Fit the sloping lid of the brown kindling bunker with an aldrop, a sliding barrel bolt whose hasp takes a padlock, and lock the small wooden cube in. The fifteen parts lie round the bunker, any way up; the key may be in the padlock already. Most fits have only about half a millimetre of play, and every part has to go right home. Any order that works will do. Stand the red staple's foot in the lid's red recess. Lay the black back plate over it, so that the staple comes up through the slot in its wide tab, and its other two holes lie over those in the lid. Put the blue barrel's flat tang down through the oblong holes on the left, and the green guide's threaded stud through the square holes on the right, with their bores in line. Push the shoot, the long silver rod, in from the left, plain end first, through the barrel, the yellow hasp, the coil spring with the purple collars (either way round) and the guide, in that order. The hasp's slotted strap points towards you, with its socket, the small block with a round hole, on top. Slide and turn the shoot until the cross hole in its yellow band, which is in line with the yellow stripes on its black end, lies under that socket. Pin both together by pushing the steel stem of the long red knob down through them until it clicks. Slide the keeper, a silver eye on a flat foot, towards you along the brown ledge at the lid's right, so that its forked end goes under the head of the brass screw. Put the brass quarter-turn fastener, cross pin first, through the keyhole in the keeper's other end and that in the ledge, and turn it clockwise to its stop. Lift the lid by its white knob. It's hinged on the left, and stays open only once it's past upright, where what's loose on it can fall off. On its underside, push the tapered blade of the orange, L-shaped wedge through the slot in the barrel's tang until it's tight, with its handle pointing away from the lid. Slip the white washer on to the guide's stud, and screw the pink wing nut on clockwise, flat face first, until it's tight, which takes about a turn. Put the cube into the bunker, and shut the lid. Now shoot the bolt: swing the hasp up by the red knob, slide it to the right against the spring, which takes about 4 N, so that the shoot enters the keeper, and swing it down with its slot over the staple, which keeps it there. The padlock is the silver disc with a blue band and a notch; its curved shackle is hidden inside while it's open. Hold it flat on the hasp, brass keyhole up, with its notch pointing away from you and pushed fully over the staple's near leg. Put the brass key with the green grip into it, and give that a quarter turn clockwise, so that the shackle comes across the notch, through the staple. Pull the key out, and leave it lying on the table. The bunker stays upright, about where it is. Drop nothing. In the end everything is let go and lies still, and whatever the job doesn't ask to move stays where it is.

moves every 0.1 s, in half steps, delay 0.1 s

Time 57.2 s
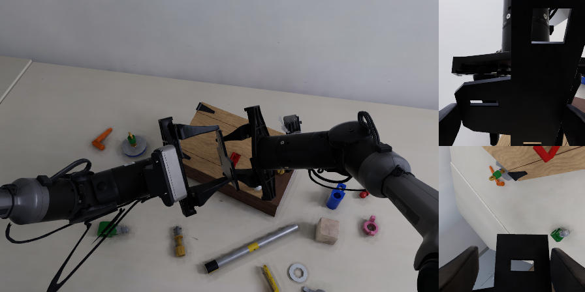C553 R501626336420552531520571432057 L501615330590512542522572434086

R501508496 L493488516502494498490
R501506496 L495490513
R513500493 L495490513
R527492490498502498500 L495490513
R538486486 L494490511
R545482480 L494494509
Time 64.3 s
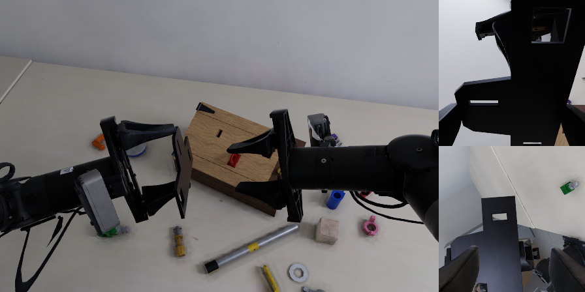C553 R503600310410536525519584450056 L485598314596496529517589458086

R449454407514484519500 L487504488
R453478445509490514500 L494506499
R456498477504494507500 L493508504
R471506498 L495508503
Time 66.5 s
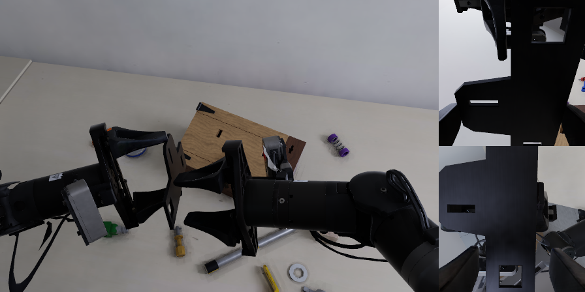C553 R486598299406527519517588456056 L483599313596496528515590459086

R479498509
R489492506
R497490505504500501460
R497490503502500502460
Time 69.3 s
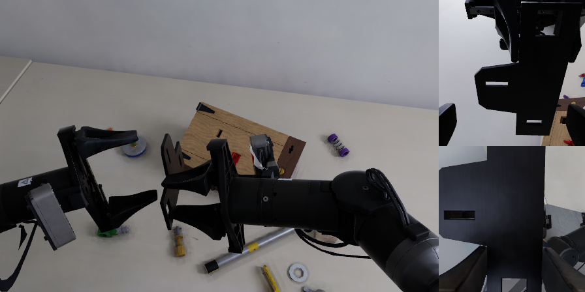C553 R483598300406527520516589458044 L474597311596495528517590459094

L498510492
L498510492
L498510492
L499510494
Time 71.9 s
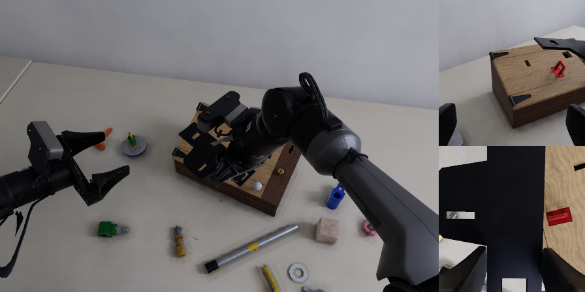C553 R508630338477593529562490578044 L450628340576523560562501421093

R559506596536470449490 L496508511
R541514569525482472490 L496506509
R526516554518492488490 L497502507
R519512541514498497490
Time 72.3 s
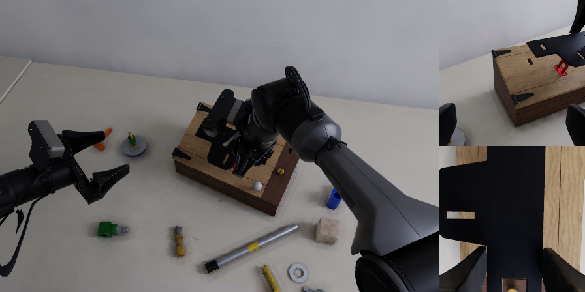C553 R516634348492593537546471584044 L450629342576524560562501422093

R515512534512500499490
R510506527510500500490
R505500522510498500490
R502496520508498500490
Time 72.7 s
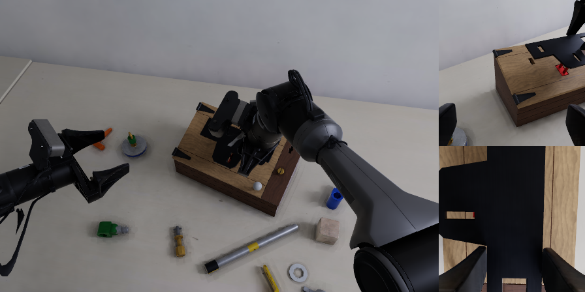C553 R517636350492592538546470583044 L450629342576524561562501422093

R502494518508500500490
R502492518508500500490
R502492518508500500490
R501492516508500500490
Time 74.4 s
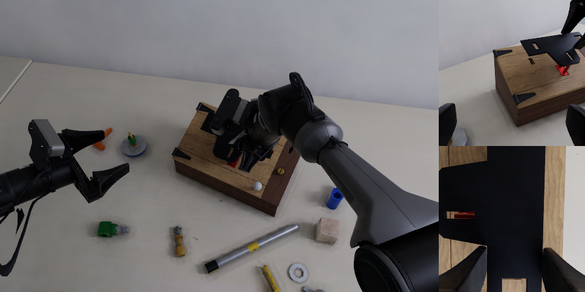C553 R518637353491589544545464582044 L450629342576524561562501422093

R503516497
R503516497
R503518497
R503520497
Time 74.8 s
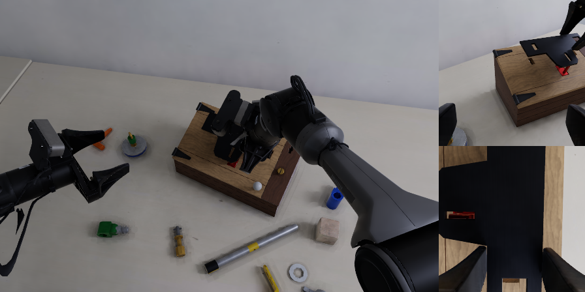C553 R518637354491589545545463581044 L450629342576524561562501422093

R503520497
R503522497
R503524497
R503526497
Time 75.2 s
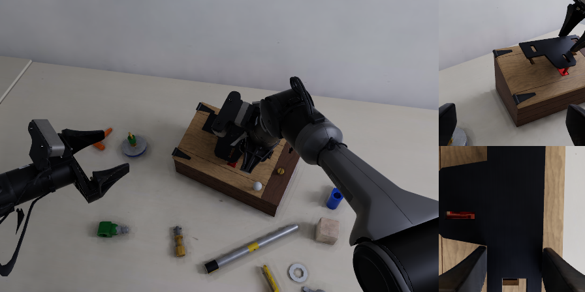C553 R518638355491589545545463581044 L450629342576524561562501422093

R505526495
R505526495
R507526492
R507526492
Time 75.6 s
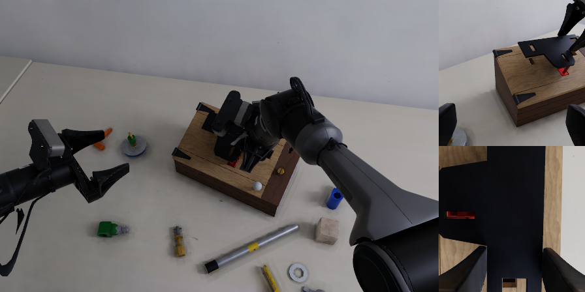C553 R518638355490588546545463581044 L450629342576524561562501422093

R507526492
R507526492
R507526492
R507524492
R507522492
R505522493493500497490
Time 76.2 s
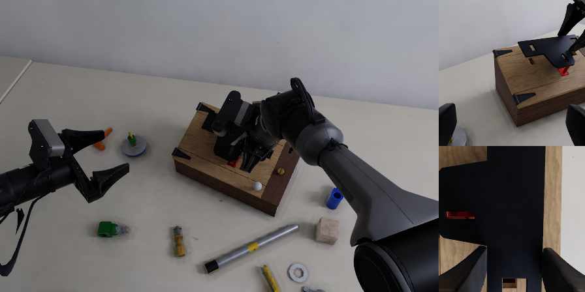C553 R518638355490588546546463581044 L450629342576524561562501422093

R505524493493500497490
R505524493493500497490
R505522493
R505522493
R505522493
R505522493
R505522493
R505522493
R502514489495500497490
R497506488
R497500484495498497490
R494494483495498497490
R490490480495498497490
R485486479495498497490
R494490483
R502494489
R503490493
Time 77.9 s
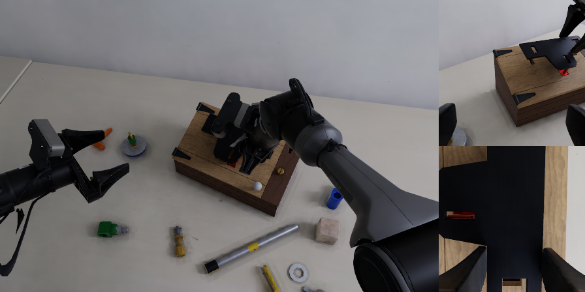C553 R518639354491589545545464581044 L450629342576524561562501422093

R498490492
R498490492
R498490492
R498490492
R498490492
R498490492
R499490494
R496488501
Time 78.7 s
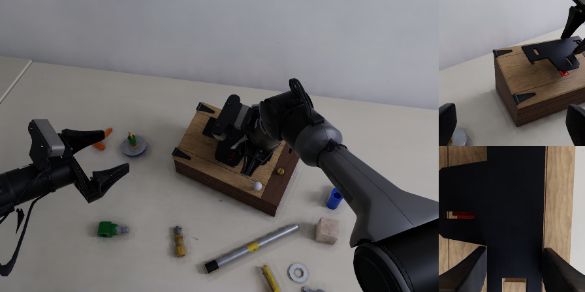C553 R519639352492590542544465583044 L450629342576524561562501422093

R495486503
R495486503
R495488503
R497490505
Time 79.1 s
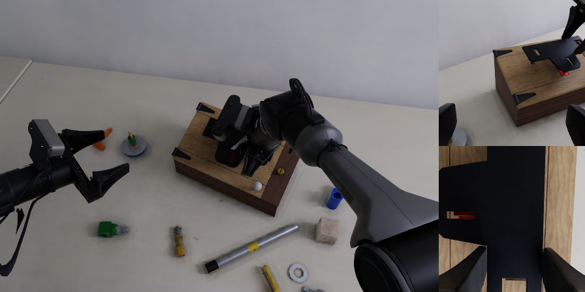C553 R519639352492590543544465583044 L450629342576524561562501422093

R499492504
R497494505
R497494503
R498496502
R499496504
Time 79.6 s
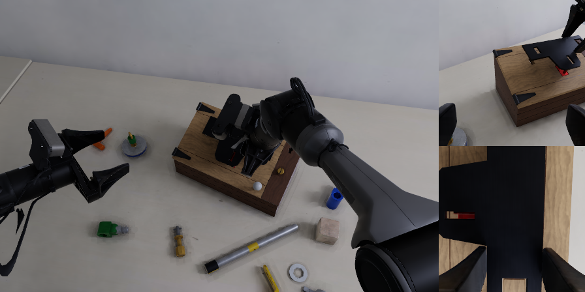C553 R519638353492590543544465582044 L450629342576524561562501422093

R499498504
hold
hold
hold
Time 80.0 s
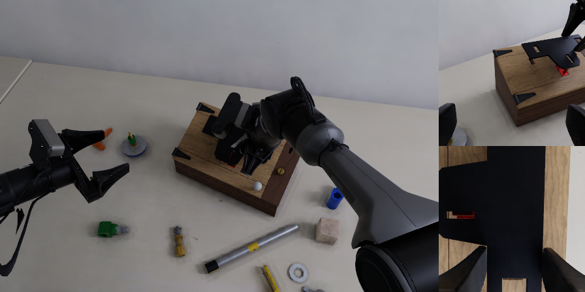C553 R518638353491589544544464582044 L450629342576524561562501422093

hold
R497502497
R492502493
R495502495
R497504495
R502508498
R506512499
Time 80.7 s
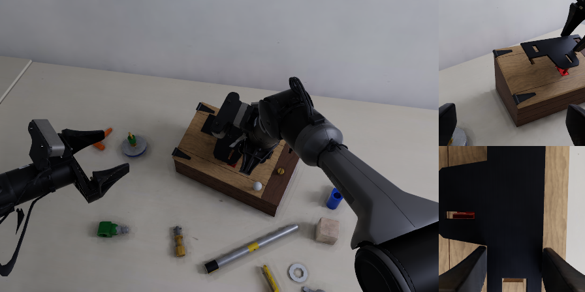C553 R518637353491589544545464582044 L450629342576524561562501422093

R506514499
R506516499
R503520497
R505524497
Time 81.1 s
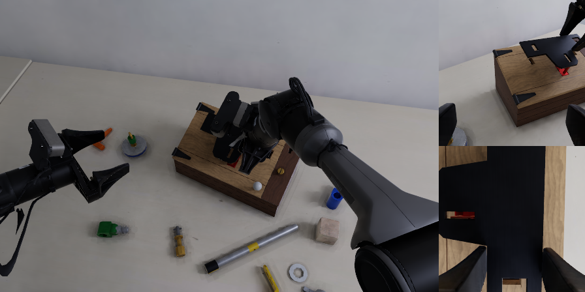C553 R517637354490588546545463581044 L450629342576524561562501422093

R506530499
R508534498
R508530498493500497490
R509526496493502497490
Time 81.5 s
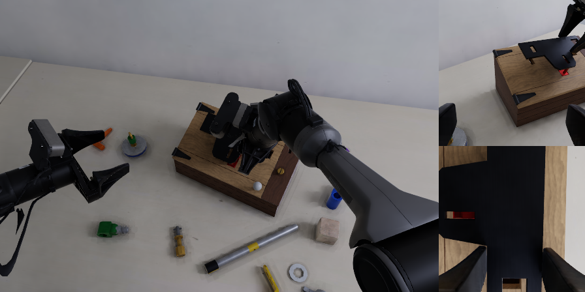C553 R517638354490588546545463581044 L450629342576524561562501422093

R509524496495502497490
R509522496495500497490
R509524496493500497490
R509524496493500497490
R509522496
R509522496
R507520496
R507520496
R507518496
R507518496
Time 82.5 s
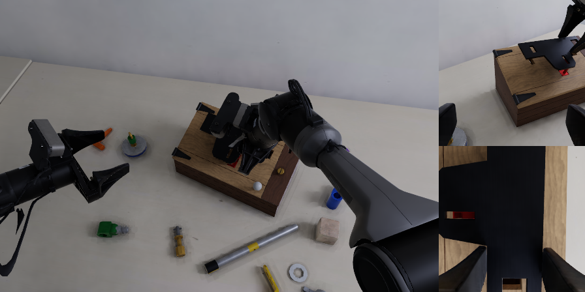C553 R517639354490588546545463581044 L450629342576524561562501422093

R507516496
R505518497
R507516496
R507516496
R505516497
R505518497
R507516496
R505516497
R503508493
R500500490
R497494488
R497488486
R490484484
R486480483
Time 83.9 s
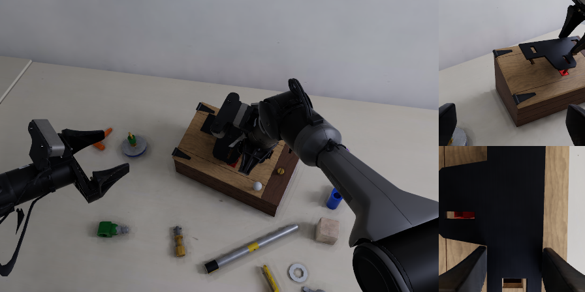C553 R518639354491589544546465582044 L450629342576524561562501422093

R492484490
R499488496
R497486497
R495486495
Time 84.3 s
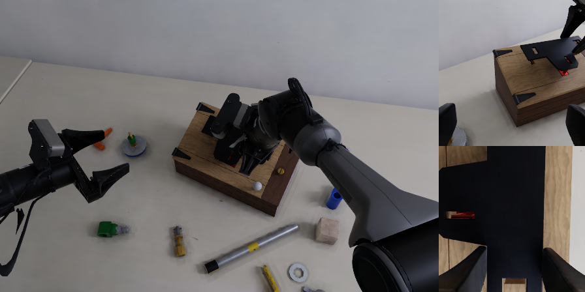C553 R518639353491590543546465582044 L450629342576524561562501422093

R495486495
R495486497
R495486497
R495486495
R495488495
R495488497
R495488497
R494488499
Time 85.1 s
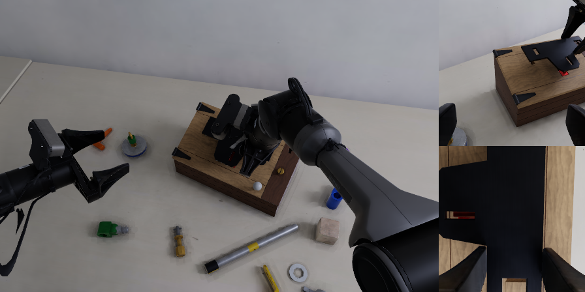C553 R518639352492590542545466583044 L450629342576524561562501422093

R495486503
R497488503
R497488503
R497490503
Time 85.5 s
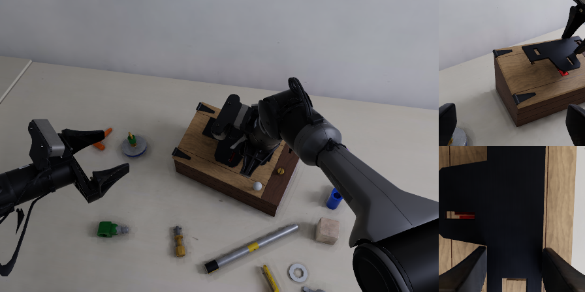C553 R518638352492590542545465582044 L450629342576524561562501422093

R497494503
R497496503
R497496503
R497498503
hold
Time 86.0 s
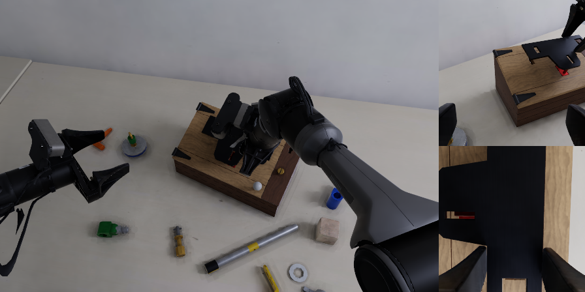C553 R518638353492590543545465582044 L450629342576524561562501422093

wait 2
R502502502
R504504499
R504506501
R504510501
R506514499
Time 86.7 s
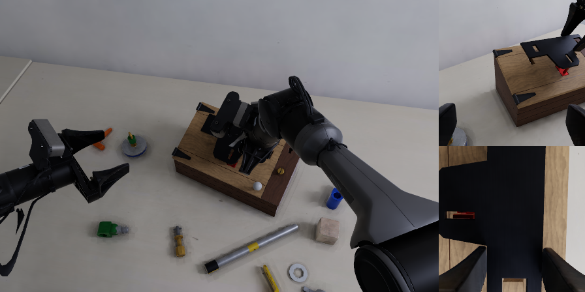C553 R518637353491589544545464582044 L450629342576524561562501422093

R506516499
R506520499
R506524499
R506528501
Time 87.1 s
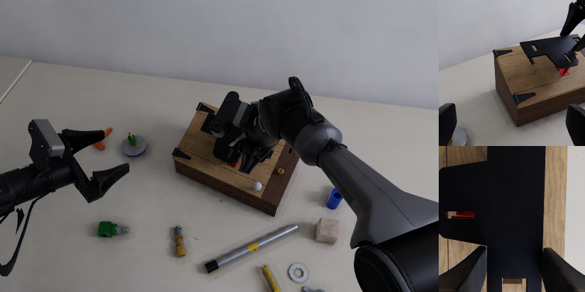C553 R517637354491589545545463581044 L450629342576524561562501422093

R508532500
R508530500
R510528498
R509524496
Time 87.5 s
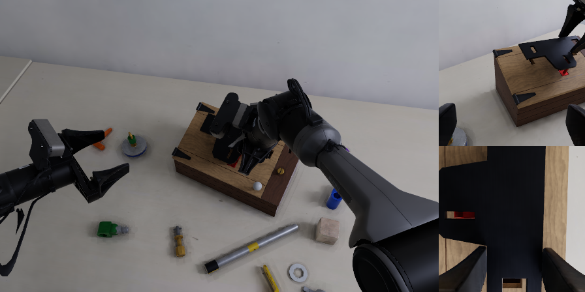C553 R517639354490589545545463582044 L450629342576524561562501422093

R509522496
R509522496
R509522496
R509520496
R509520496
R509520496
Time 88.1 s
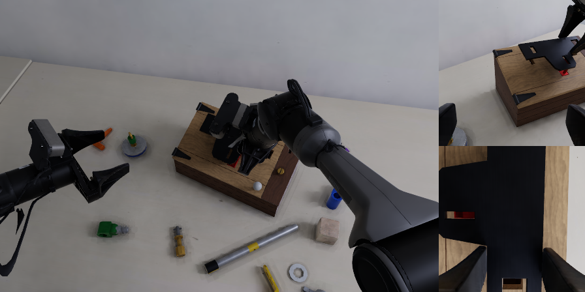C553 R517639354490589545545463581044 L450629342576524561562501422093

R509518496
R508516498
R506516499
R506516499
R505516497
R506514499
R506514499
R505514497
R506514499
R506514499
R506514499
R505514497
R506514499
R506514499
R501506496
R496498493
R496492491
R494486489
R489482486
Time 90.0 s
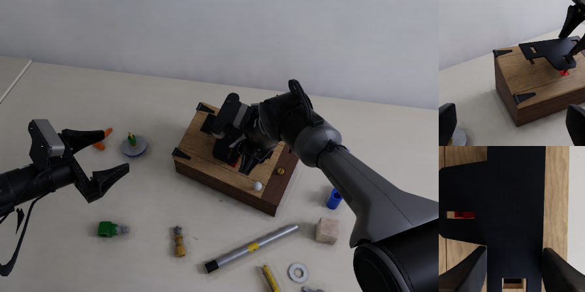C553 R517639354490589545546464581044 L450629342576524561562501422093

R484478485
R490482490
R497484497
R495484497
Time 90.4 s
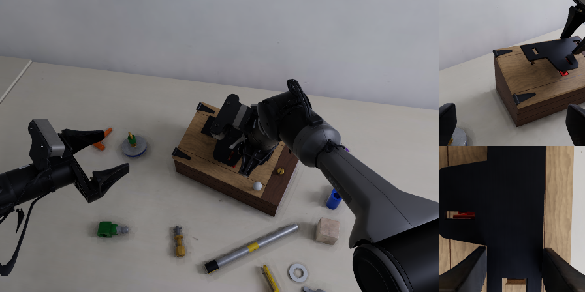C553 R518639353491590544546465582044 L450629342576524561562501422093

R495484497
R495484497
R495484497
R493484497
R495484497
R494484499
R494484501
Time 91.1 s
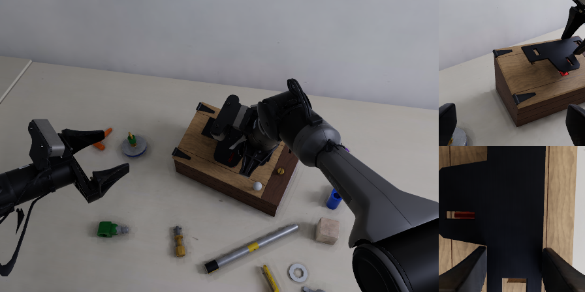C553 R518639352492590542545466583044 L450629342576524561562501422093

R493484504
R491484506
R493486506
R495488503
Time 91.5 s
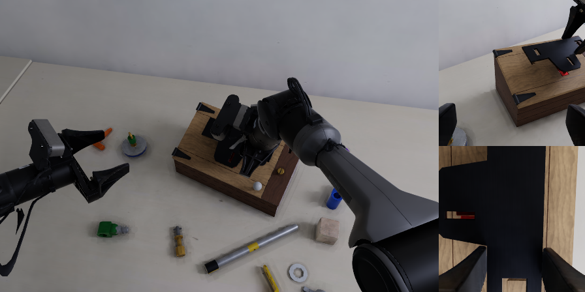C553 R518639352492590542545465582044 L450629342576524561562501422093

R497490503
R497492503
R498492502
R498494502
R498494502
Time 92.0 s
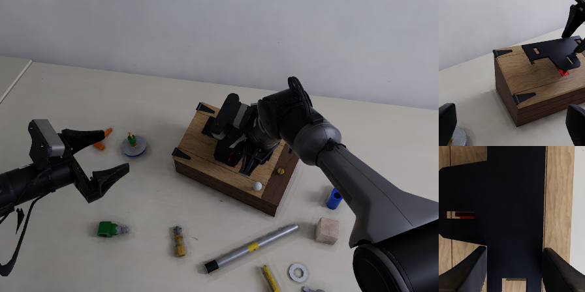C553 R518638352492590543545465582044 L450629342576524561562501422093

hold
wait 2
R502502502
R504504501
R504506499
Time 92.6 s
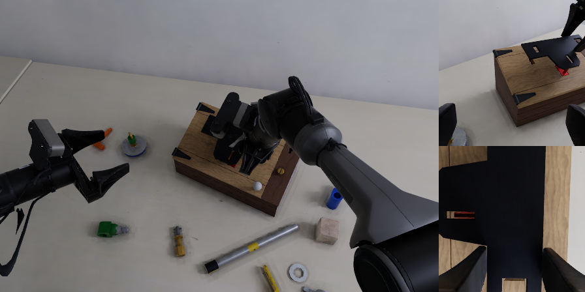C553 R518637353491590544545464582044 L450629342576524561562501422093

R504510499
R503514497
R505518497
R505522497
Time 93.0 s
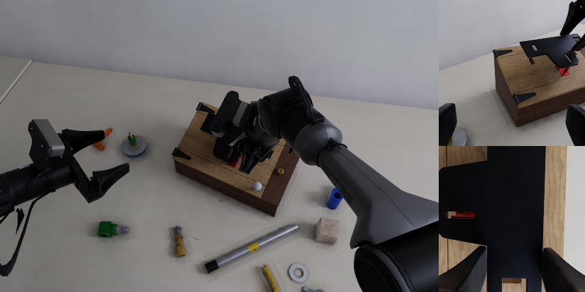C553 R517637354491589545545463582044 L450629342576524561562501422093

R508524498
R508528498
R510532500
R510532498
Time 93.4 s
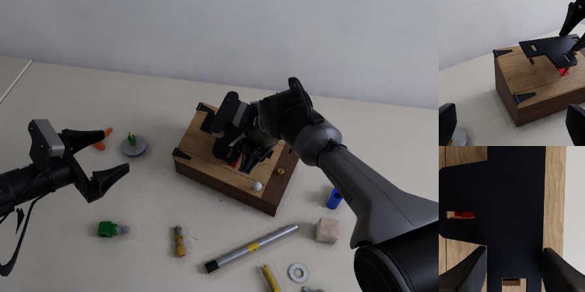C553 R517637354490588546544463581044 L450629342576524561562501422093

R510530498
R509526496495502497490
R509524496
R509524496
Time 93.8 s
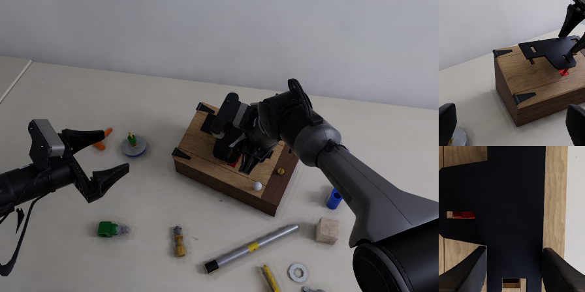C553 R517638354490588546544463581044 L450629342576524561562501422093

R509524494494502499490
R507522494
R507522494
R507520494
R507520494
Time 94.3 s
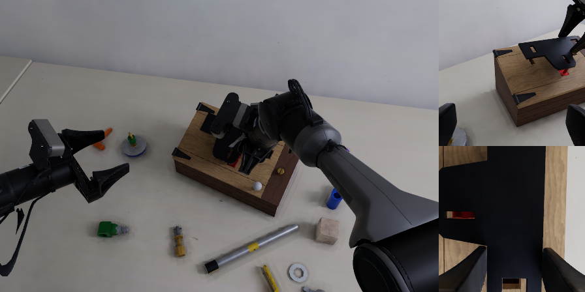C553 R517638354490588546545463581044 L450629342576524561562501422093

R507518496
R507518496
R507518496
R507518496
R505516497
R505516497
R505516497
R505516497
R505516497
R505516497
R505516497
R505516497
R505516497
R501508494
R496500491497498497490
R494494489
R491486488
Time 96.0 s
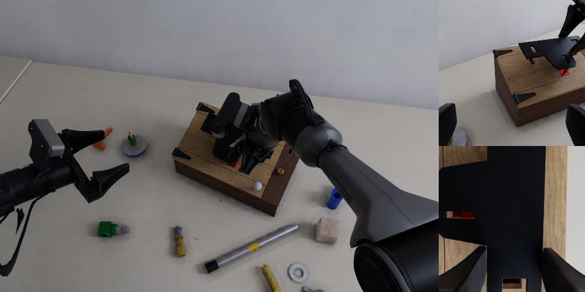C553 R518639354490588546546463581044 L450629342576524561562501422093

R486484484
R482480483
R492482490
R499486496
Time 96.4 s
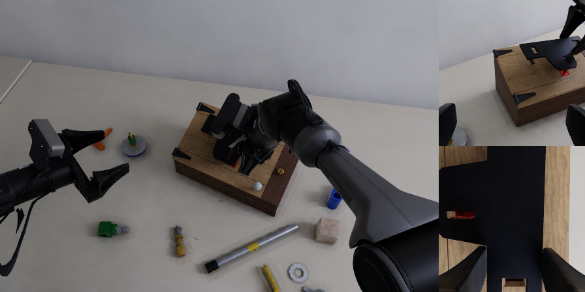C553 R517639353491589544546464581044 L450629342576524561562501422093

R498484498
R498484498
R498484498
R498484498
R498484498
R498484498
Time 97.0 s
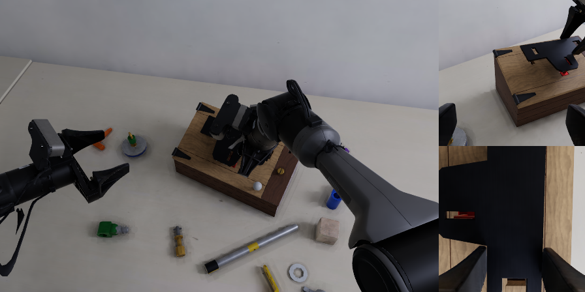C553 R517639353491589544545464582044 L450629342576524561562501422093

R498484498
R496484499
R496486501
R495486503
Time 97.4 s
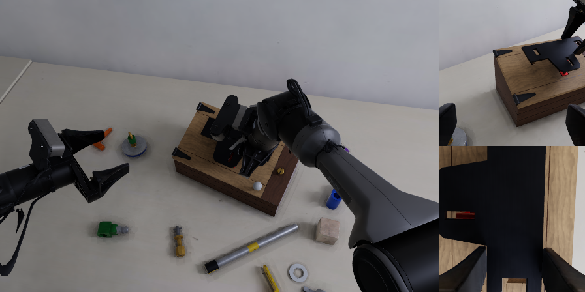C553 R518639352492590542544465583044 L450629342576524561562501422093

R495486505
R495486505
R495488503
R495488503
R495490503
R497492503
